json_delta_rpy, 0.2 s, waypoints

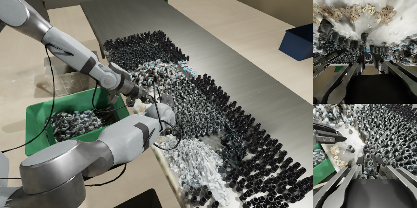R 748 26 61, 42 50 -76, 77 -64 0, 26. L 723 119 83, 70 0 -71, -5 100 -5, 20. Camera 447 -501 765, 29 63 -72, 91 -42 0

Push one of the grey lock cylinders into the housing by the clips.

{"right": {"position": {"x": 0.0, "y": -0.1, "z": -0.1}, "rotation": {"roll": 0.1, "pitch": 0.0, "yaw": 0.0}}, "left": {"position": {"x": 0.8, "y": -10.1, "z": 5.5}, "rotation": {"roll": 1.8, "pitch": -0.2, "yaw": -2.1}, "grip": 0.00}}
